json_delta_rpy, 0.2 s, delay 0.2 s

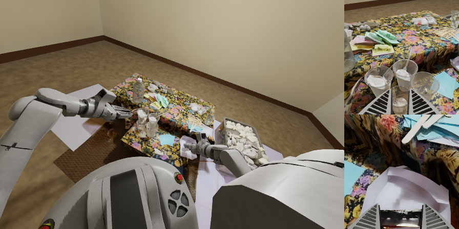R 354 -463 40, 59 -11 -80, -18 -98 -1, 60. L 540 -69 252, 32 -75 -58, -92 -39 0, 22. Base. Head -26 48. Camera 45 -1 767, 59 -43 -68, -37 -90 24

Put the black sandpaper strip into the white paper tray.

{"right": {"position": {"x": 0.1, "y": -0.9, "z": -4.5}, "grip": 0.42}, "left": {"grip": 0.20}}
